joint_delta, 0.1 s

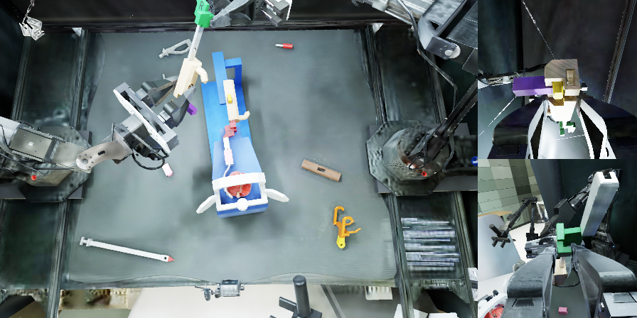R joints -43 16 -4 100 84 -97, 151 19 388, -63 76 14, 76 64 -10, 14. L joints -17 -14 42 98 60 56, 79 74 293, 68 -72 -13, 71 69 -10, 25. Camera -198 -18 812, 25 -1 -97, -2 -100 1

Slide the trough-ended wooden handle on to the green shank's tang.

R505505501497499500486 L500500500500500500475
